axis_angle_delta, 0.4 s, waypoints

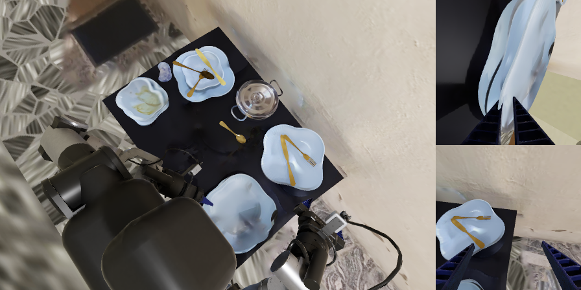R 433 -217 218, 80 14 -59, 14 -99 -4, 103. L 165 36 44, 40 -69 -60, 36 -48 80, 17. Camera 164 -13 1098, 15 19 -97, 78 -62 0

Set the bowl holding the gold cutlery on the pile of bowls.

left position: -1.9 4.7 2.0; rotation: 0.85 0.44 0.30 2.2; gripper: 1.8
